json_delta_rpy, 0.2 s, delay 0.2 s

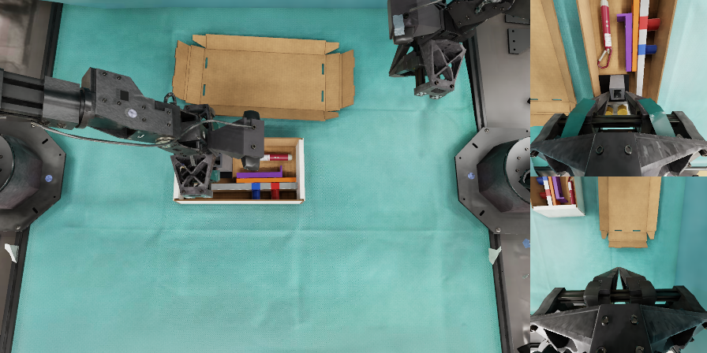R 173 -228 110, 0 32 -95, 100 -1 -1, 0. L 28 96 31, -1 -16 -99, -100 -1 1, 34. Camera -130 9 684, 20 -2 -98, 1 -100 2

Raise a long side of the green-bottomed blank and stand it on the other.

{"right": {"position": {"x": 0.4, "y": 0.4, "z": 0.5}}, "left": {"position": {"x": -1.9, "y": 0.0, "z": 28.5}, "rotation": {"roll": 0.2, "pitch": 0.0, "yaw": 0.0}, "grip": 0.44}}
